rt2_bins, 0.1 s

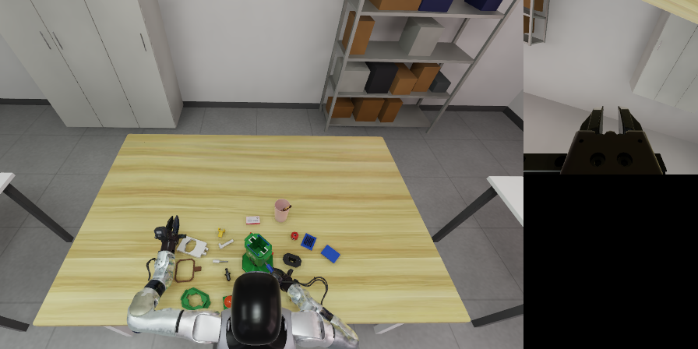R 238 -68 72, 68 52 -52, -73 46 -51, 18. L 368 318 264, 100 1 10, 2 94 -33, 16. Camera -130 5 1116, 65 -2 -76, 0 -100 3

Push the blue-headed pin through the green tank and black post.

0 128 128 128 128 129 130 255 128 128 128 128 128 128 208
